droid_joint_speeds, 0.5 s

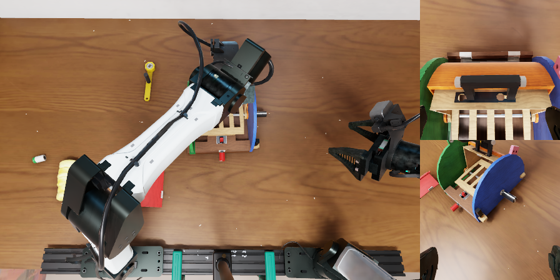R joints -32 75 62 -74 -58 -72, 254 -244 231, 49 69 -53, 71 -67 -21, 83. L joints -40 109 96 -49 -22 -35, 409 8 180, 58 3 -81, 3 -100 -1, 91. Camera 63 34 786, 32 0 -95, 1 -100 0

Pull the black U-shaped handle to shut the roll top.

[0.00, 0.00, 0.00, 0.00, 0.00, 0.00, 0.09, 0.00, 0.00, 0.00, 0.00, 0.00, 0.00, 0.00]
